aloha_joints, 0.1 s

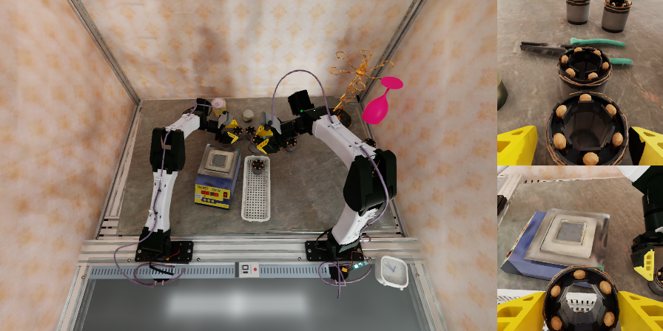R joints 19 104 86 -46 -55 -56, 342 -39 211, -3 86 -51, 100 2 -3, 50. L joints -7 152 121 -36 66 63, 516 60 37, 0 -93 -37, -100 -1 3, 65. Camera -115 3 852, 49 0 -87, 0 -100 0
[-0.114, 2.654, 2.113, -0.622, 1.155, 1.093, 0.70, 0.333, 1.808, 1.509, -0.798, -0.968, -0.980, 0.53]

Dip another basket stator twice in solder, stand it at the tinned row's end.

[-0.113, 2.649, 2.102, -0.630, 1.132, 1.099, 0.71, 0.333, 1.808, 1.509, -0.798, -0.968, -0.980, 0.07]
